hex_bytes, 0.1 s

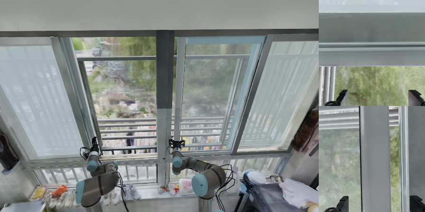R 163 1007 1179, 8 0 100, -100 0 8, 88. L -590 1006 1135, -22 -1 98, 0 -100 0, 87. Camera 1828, 0 49 87, 100 0 0

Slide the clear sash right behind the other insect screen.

7FE7F2859800800800000800800800800800800015
